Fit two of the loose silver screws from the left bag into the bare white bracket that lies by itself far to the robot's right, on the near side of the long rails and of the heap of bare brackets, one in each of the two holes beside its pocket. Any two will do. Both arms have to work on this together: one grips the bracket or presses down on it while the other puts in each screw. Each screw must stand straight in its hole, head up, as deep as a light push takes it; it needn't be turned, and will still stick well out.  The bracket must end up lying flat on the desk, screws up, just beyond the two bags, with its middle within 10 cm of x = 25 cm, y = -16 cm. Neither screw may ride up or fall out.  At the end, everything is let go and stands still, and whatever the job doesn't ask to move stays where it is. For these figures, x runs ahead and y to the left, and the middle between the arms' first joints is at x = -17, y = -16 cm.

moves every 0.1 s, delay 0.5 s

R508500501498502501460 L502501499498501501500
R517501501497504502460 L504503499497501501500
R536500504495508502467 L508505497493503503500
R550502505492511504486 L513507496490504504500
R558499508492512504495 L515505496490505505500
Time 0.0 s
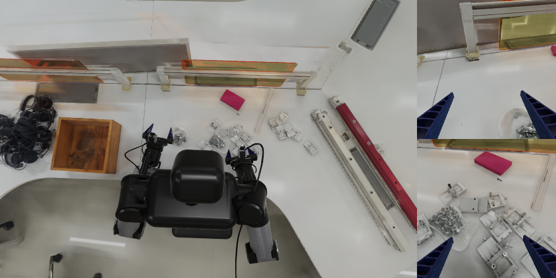C580 R538820294489561578599500513104e553753178 L430818326518526595598501481104e408771199

R561501507492513503500 L516506496489505505500
R562501506492514502500 L516506496489505504500
R563502506491515502500 L517506497489505504500
R563501507492515503500 L516506497489505504500
R562501507493515503500 L517505497490506504500e488507520
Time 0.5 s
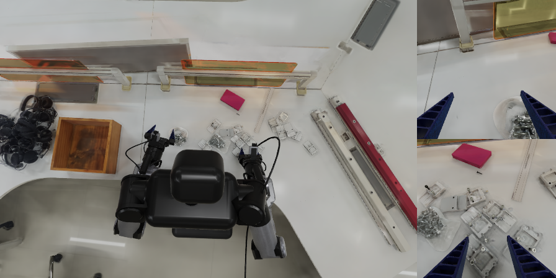C580 R554822294495569572600509499057e561754182 L434822324521539590597503476104e409771200

R563502505493516502500 L516506496489506504500e484507524
R562501505493516501500 L516507496489507504500
R562501506493517501500 L517506497490506504500
R561501506494517501500 L516507496489506504500
R561502506494517501500 L517506496489506503500e493507532
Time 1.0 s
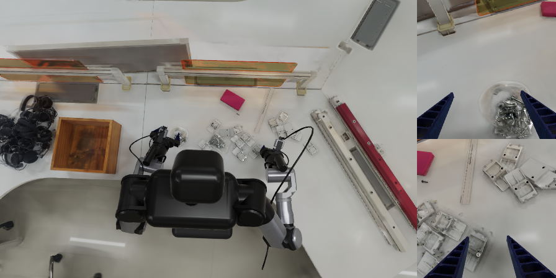C580 R585823297507580560595513471057e577754193 L442827321524559577594505466104e409775206

R561504505494517501500 L515507497489506503500e493506534
R560507505495517500500 L512506497491506503500
R559512504495517500500 L510505498493505502500
R555519504495516500500 L507504498495503501500
R553522504495516499500 L505502499497502501500
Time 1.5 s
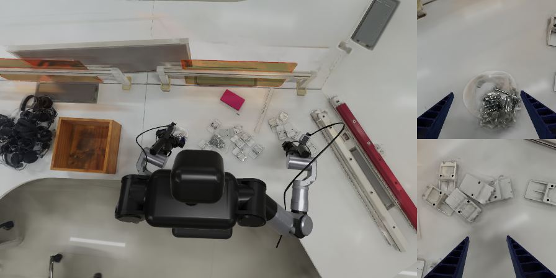C580 R617825299520587544581511442057e588754208 L450831318527576559589503455104e406779218

R542520502496513499500 L503501499
R534516502497510500500 L502500500e494498504
R523512501498507500500 L501501499e493498503
R514507501499505500500
R507504500
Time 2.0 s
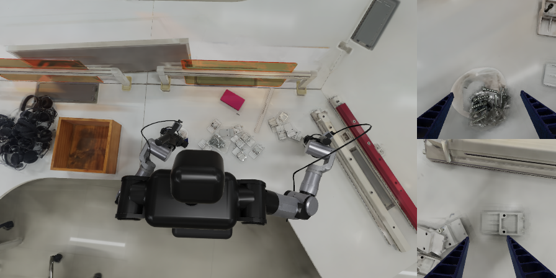C580 R647831301531591528560504420057e594753228 L454834317527584546586500448104e404781230

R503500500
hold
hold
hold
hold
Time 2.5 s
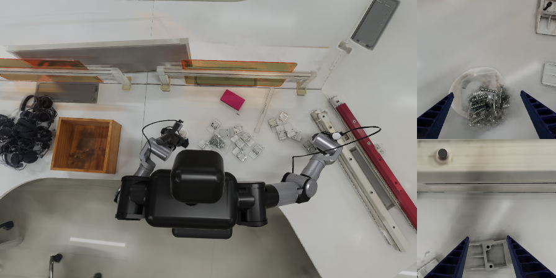C580 R660838302535592520548501412057e594752246 L455834317528585545585500447104e403781232

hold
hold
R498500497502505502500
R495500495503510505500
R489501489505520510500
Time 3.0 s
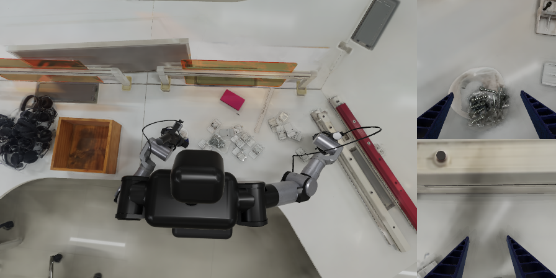C580 R661837302535592520548501412057e594752247 L455834316528585545585500447104e403781232

R485501485507530515500
R484501483507534516500
R484501482506536516500
R482501481505536516500
R483501482504536516500
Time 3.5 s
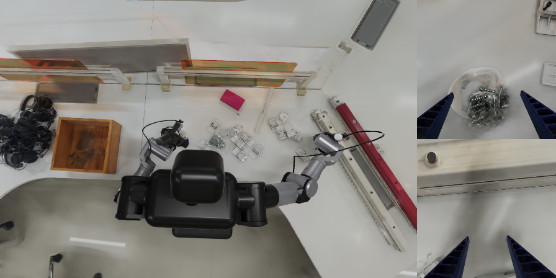C580 R659837300532593518537506407057e595752245 L455834316528585545585500447104e403781232

R483501483502535515500
R483501483500536515500
R486501485499530512500
R489501488499524510500
R492501492499515507500
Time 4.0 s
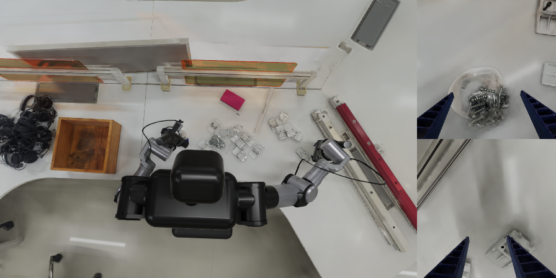C580 R651837291515598513469517407057e595752242 L455834316528585545585500447104e403781232

R494501495499509504500
R497500499500505501500
hold
hold
hold
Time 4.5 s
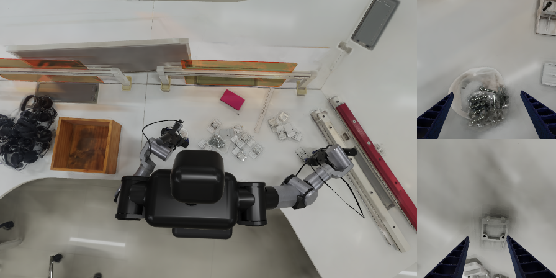C580 R644837283499600509422505437057e595753240 L455834316528585545585500447104e403781232

hold
R498504500501500501500
R498506500
R497511500501500502500
R497515501
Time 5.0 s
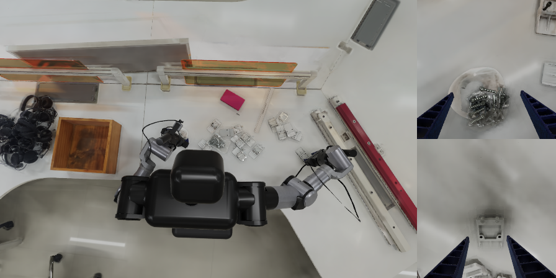C580 R643837282498600508418503443057e595753239 L455834316528585545585500447104e403781232

R498515500
R499513501
R499509500
R500504500
hold
hold
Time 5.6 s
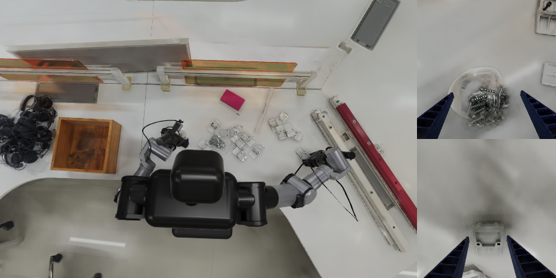C580 R642842282496599510418502442057e594753241 L455834316528585545585500447104e403781232

hold
hold
R500500501500499500460
R500500500500500500460
R500500500500500500460
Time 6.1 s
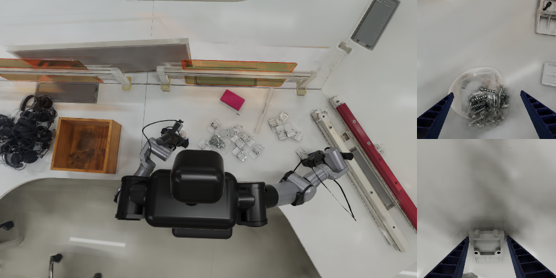C580 R642846282495599510418502442057e594753244 L455834316528585545585500447104e403781232

R500500500500500500460
R500501500500500500460
hold
hold
R500496500 L500500500498498499460
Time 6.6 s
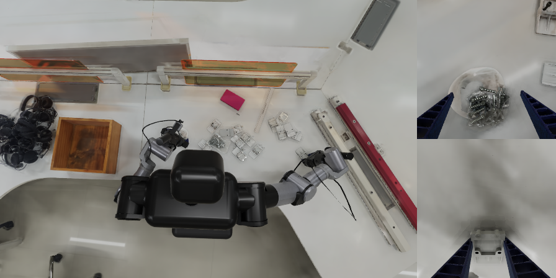C580 R642845282496599510418502442044e594753244 L455834316528585545585500447104e403781232

R500491500 L500500500496496498460
R500479501 L500500501492492496460
R499470501 L500501501488488495460
R486470510500496500490 L499501502487486495460
R471473518500493499490 L499501502487486495469e503500522
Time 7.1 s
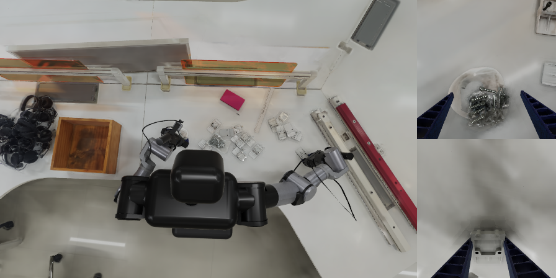C580 R642845282496599510418502442044e594753244 L455834316528585545585500448097e404781233

R455485528501490499490 L499501501486485495484e499498525
R447495532500488500490 L498501502486486497495
R443500534500488500490 L499501502486485497500
R444499535500488500490 L500501501486485497500e500496523
R443499534500488500490e494506510 L500501500486485498500e495494525
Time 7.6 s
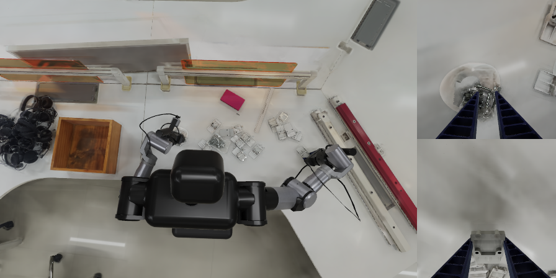C580 R637834284495599509420501440044e594755237 L456835316528590533593484466021e408782239

R443498536501488500490e496503513 L498502501487486500500
R443499533500487499490 L500502500486485500500
R442499534500488500490 L500502500486484500500e501493522
R441499534500488501490 L500502501486485500500e496491523
R441499533500488500490e490500531 L498503501487486502500
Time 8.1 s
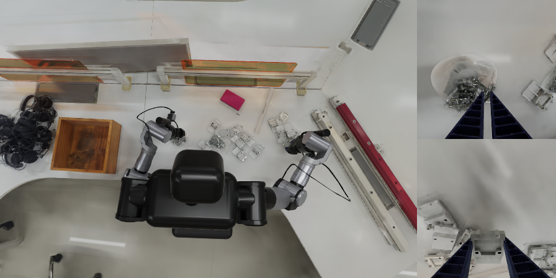C580 R610832301493600507432501426044e587763238 L456835316527595516596473500011e410781251

R440499530500488500490e490498530 L500503500487485502500
R440499526500488500490 L501503500486484502500e502491520
R437500522500489501490 L500503500486485503500e498489522
R436500519500489501490 L497504501487486504500
R436500516500489500490 L499503499489488503500
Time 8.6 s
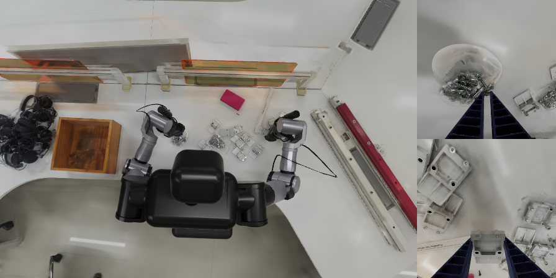C580 R580831318492600505449500414044e581766249 L455837316525597498591477534011e411778263

R436499514500489500490e477497528 L501502499491490503500
R436500512500489501490e476494528 L501501499494494502500e493491512
R436500513500489501490 L501501500497497501500e488490510
R435500512500489500490 L497502500
R436499513500490500490
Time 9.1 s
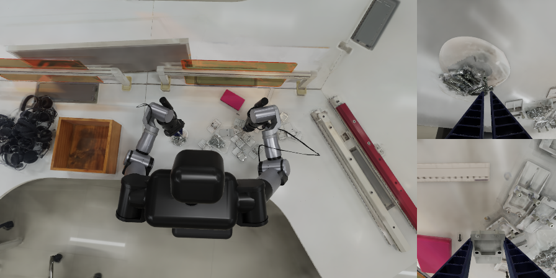C580 R548831330490599504467500406044e571767264 L455838316522596481579494561011e413774272

R437500512500490501490
R439500512500490501490 Le488492506
R452511510500492500490e464482520 Le485490507
R465521508500494499490e469483515 L497501500
R486528502499497498490
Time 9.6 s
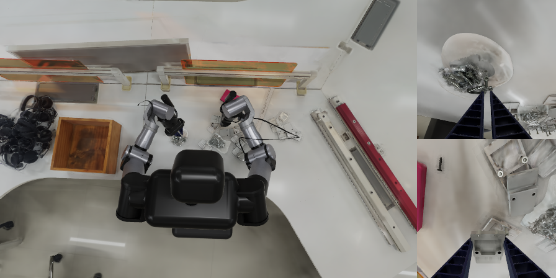C580 R513831337489599502486500401044e554765278 L455839316522595476573500568011e412771276

R497528499
R503522499 Le488490507
R501512499 Le487489508
R500506500 L497500501
R500505500 L501500500
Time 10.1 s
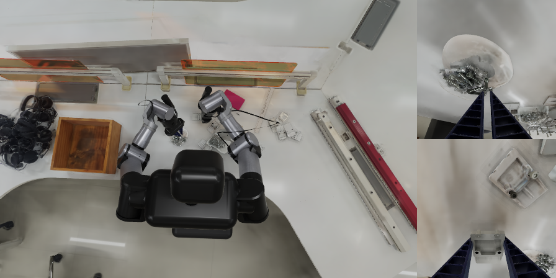C580 R488837343487599501500501400044e535758288 L455839316521595476573500568011e409769278

R500503500e504496504
R500502500e505495504 Le491491506
R504502502 Le491491505
L497501500
hold
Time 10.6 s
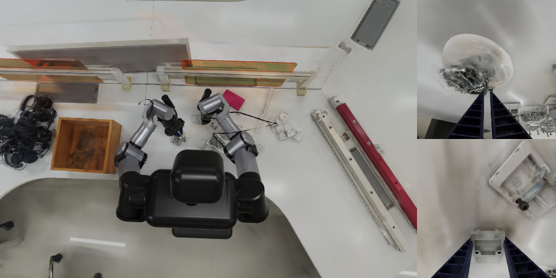C580 R488845342488599500500500400044e531757289 L455839316521595476574500568011e406767279

hold
hold
hold
hold
hold
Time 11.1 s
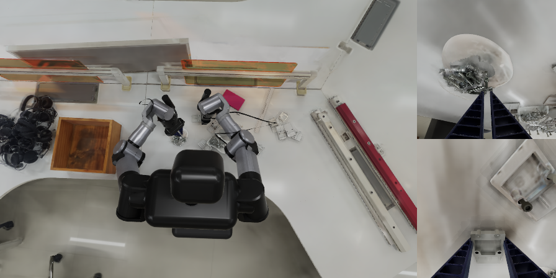C580 R488846343488599500500500400044e531756290 L455839316521595476574500568011e405765280

hold
L500501500
R500501499 L500503500
L500506500
R500502499 L500508499
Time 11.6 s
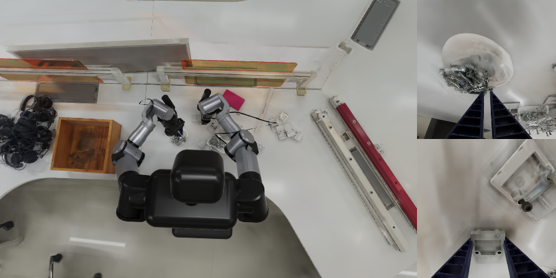C580 R488846343488599500500500400044e531756290 L455839316522595476573500568011e404765281

R500502499 L501508499e499497503
L501508498e499496504
R500502499e505497502 L498505500
Re505497503 L499503500
R504502499
R503501499
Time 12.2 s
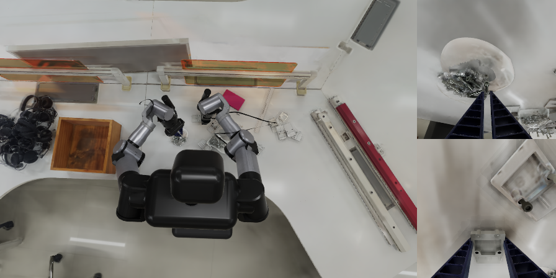C580 R488846343488599500500500400044e531755290 L455841316522595476573500568011e404765281

R503501499 L501501500500501500490
R503501499 L501501500500501500490
R503501499
R503501499
R502501499
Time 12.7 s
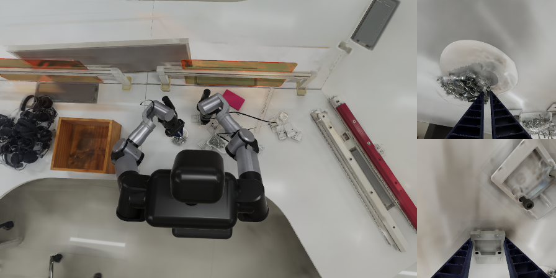C580 R487846343487599500501500400045e532754291 L455843315522595476573501568011e404764281

R502501499
R502501499
R502501499
R502501499
R502501499
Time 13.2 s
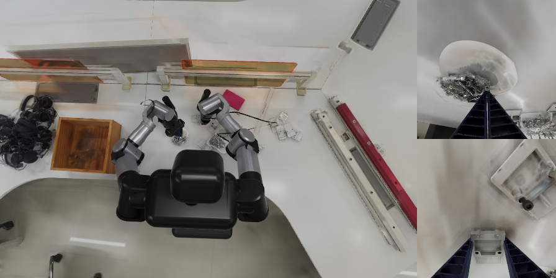C580 R487846343488599500501500400045e532754291 L455843315521595476574501568004e404764281

R502501499
R502501499
R502501499
R502501499
R502501499
R502501499
R502501499
R502501499
R502501499
R502501499
R502501499 L500496500
R502501499 L500491500
R502501499 L501481502503502498498
R502501499 L502473505505504496498
R502501499 L507480510515512491498
R502501499 L512489515524520486498
R502501499 L513495514528522487498e474501477
R502501499 L513496515529521489498
R502501499 L513497511529522492498
R502501499 L513497512530521494498
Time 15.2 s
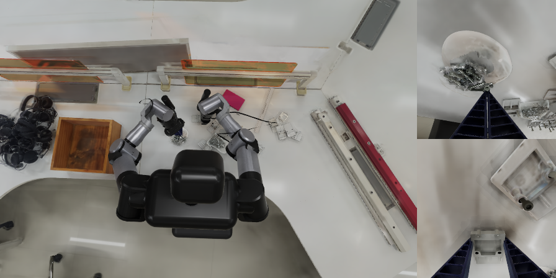C580 R487846343488599500500500400044e532754291 L456836316524595481578493562004e400763280

R502501499 L514497512532520497498
R502501499 L514499513532518499498
R502501499 L515501512532517500498
R502501499 L514502513533516501498
R502501499 L516504511532515503498
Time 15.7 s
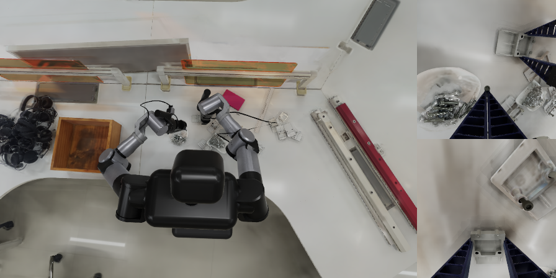C580 R487846343488599500500500400044e532754291 L463834325542589517589456511004e389765268

R502501499 L514506512531512505498
R502501499 L512505511526509505498
R502501499 L509505509521506505498
R502501499 L505503507514503504498
R502501499 L501502505508501502498
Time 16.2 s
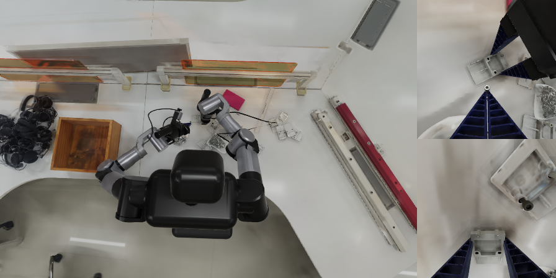C580 R487846343488599500500500400044e532754291 L470834334553567552583469454004e387769256

R502501499 L499499505504500501498
R502501499 L498499503
R502501499 L498498503
R502501499 L498498502
R502501499 L498498502
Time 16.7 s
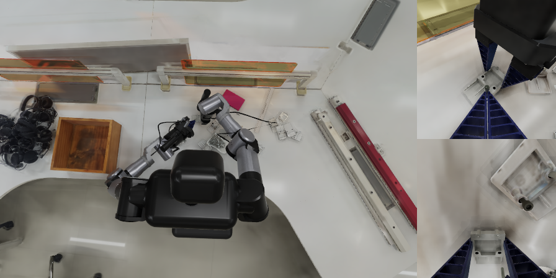C580 R487846343488599500500500400044e532754291 L476837338557548567577499436004e394776247

R502501499 L499498502
R502501499 L500499501
R502501499
R502501499
R502501499
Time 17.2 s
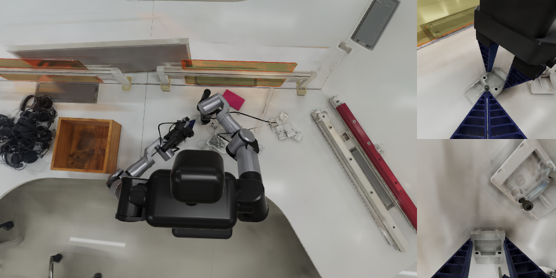C580 R487846343488599500500500400044e532754291 L476837339557547568577500436004e395777246

R502501499
R502501499
R502501499
R502501499 L504501506
R502501499 L507502511
R502501499 L511503515
R502501499 L514505517
R502501499 L511504513
R502501499 L506503507
R502501499 L503502502
R502501499 L502501500
R502501499
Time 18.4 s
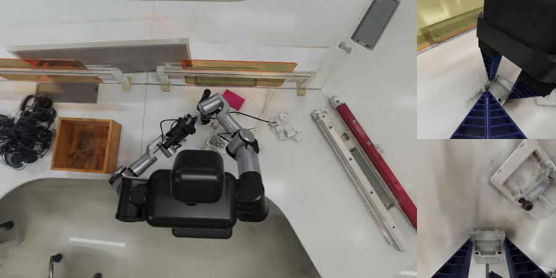C580 R487846343488599500500500400044e532754291 L479837344556546568577501436003e398778250

R502501499
R501501499
hold
R502501499
R502501499
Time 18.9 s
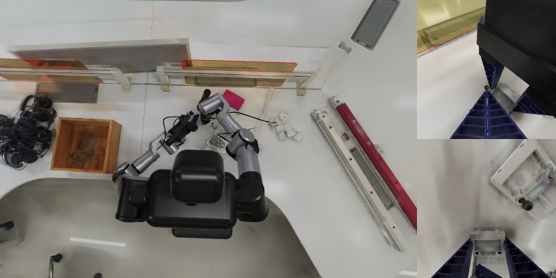C580 R487846343488599500500500400044e532754291 L481838347556546568577501436003e401778254

R501501499
R502501499
R502501499
hold
hold
L499502499
R501501499 L498504498
L499506498
R502501499 L499507499
R502501499 L499507500
L499506500
L499504500
L499502499
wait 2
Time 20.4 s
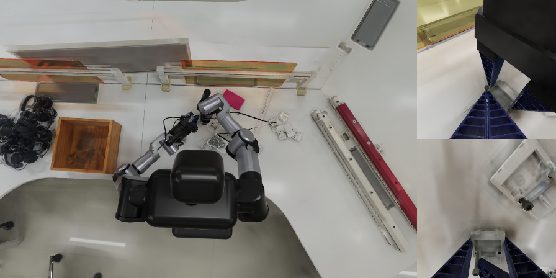C580 R487846343488599500500500400044e532754291 L481840347557546568577500436004e402778254

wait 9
L500503500
L500504500
L500503500500500500514
L500501500500500500508
hold
hold
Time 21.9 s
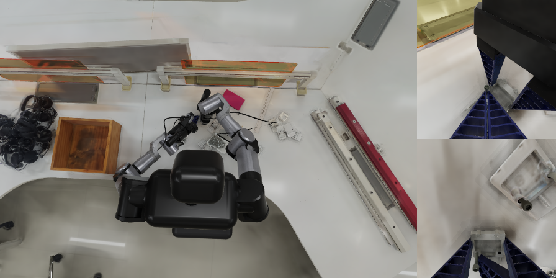C580 R487846342488599500501500400044e532754291 L481841347557546568577500436004e402779254

hold
hold
hold
L500499501
L497497498
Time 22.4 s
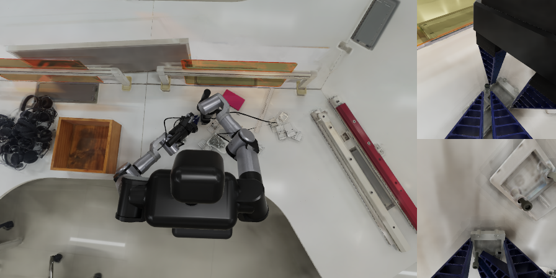C580 R487846342488599500501500400044e532754291 L481842346556546568577500436012e402779253

L495495494
L489492487491496495500
L484490484482492490500
L484490483476489487500
L485492482471486485500
L484491484470484486500
L483490486471483488500
L483490486471481490500
L482490486471479491500
